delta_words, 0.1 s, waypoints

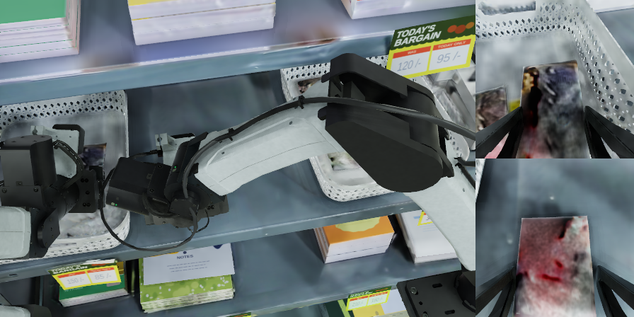R -90 681 453, -10 78 61, 98 -2 18, 85. L -263 646 468, 1 61 79, 100 0 -1, 66. Camera 695, 0 79 62, 100 0 0

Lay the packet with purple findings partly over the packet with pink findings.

R right 10 up 42 away 4 tipaway 5 tipleft 1 open 1 L up 1 away 1 tipaway 0 close 3
